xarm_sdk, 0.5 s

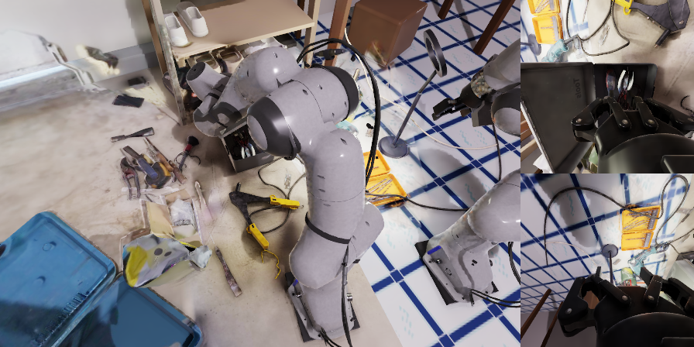R 314 -249 344, 33 -3 -94, 7 100 -1, 88. L 557 341 158, 7 -40 -92, -11 91 -40, 36. Camera -261 474 1056, 57 -13 -81, -23 -97 0
right.set_servo_cartesian([313.6, -249.0, 344.0, -179.7, 19.5, 176.0])
right.set_gripper_position(846)
left.set_servo_cartesian([557.3, 340.7, 158.0, -156.3, 1.2, -172.4])
left.set_gripper_position(343)

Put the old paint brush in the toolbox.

right.set_servo_cartesian([305.5, -292.3, 359.5, -180.2, 21.8, 176.6])
right.set_gripper_position(850)
left.set_servo_cartesian([469.6, 367.2, 166.4, -163.1, -6.1, -174.3])
left.set_gripper_position(344)
